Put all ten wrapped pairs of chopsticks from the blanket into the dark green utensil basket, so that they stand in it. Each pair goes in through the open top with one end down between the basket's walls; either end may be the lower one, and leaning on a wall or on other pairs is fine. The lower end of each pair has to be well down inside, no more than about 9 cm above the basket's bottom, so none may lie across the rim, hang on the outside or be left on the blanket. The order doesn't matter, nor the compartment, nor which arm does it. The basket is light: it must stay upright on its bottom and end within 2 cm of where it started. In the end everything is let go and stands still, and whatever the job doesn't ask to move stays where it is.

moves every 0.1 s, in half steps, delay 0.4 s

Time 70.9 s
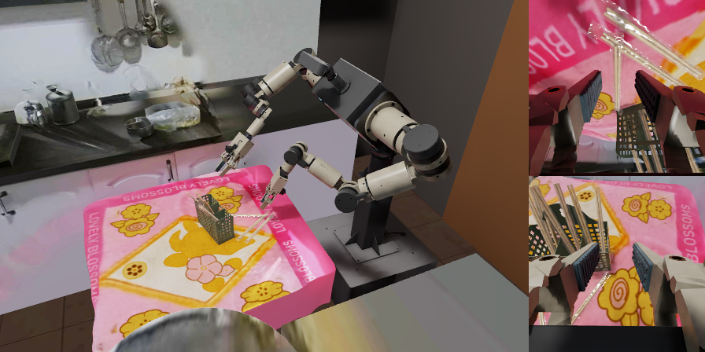C535 R449737593436567462449501586036e494699686 L496769579454589503494500400035e576720536

L478536503499500491494
L475542504500500489500
L478540503499500491500e470468502
L480532502499500496500e475472500
L486524497
L494516500
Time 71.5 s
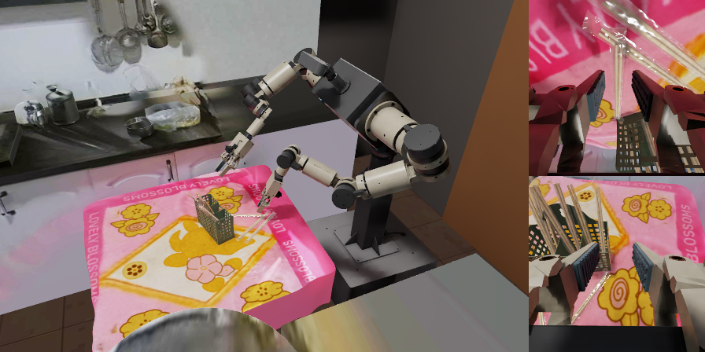C535 R449737593436567462449501586036e494699686 L492776580459591503494500400028e573717537

L497510501
L497504501
L499502502500500500480
L500502500500500500480
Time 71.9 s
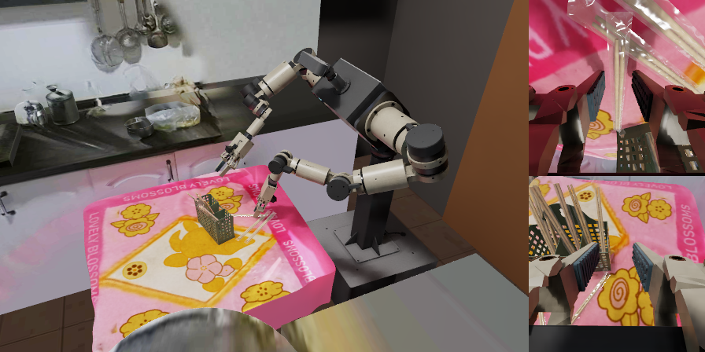C535 R449737593436567462449501586036e494699686 L488783580462593503494501400028e569712538

L500500500500500500489
hold
hold
hold
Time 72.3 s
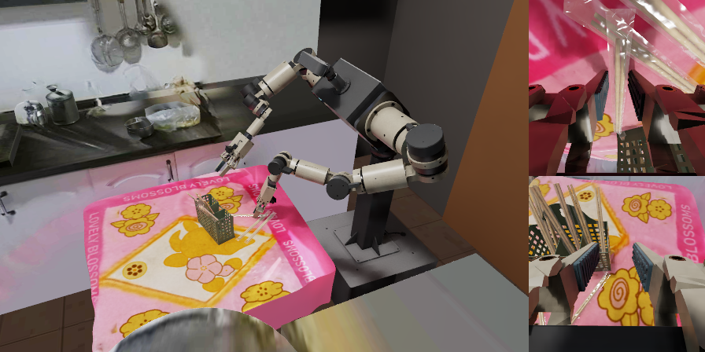C535 R449737593436567462449501586036e494699686 L488784580462593503494501400015e569711538

L499488497498508499500
L498478495497514501500
L492452487492530504500
L490428481485546505500
L478416477480556510500
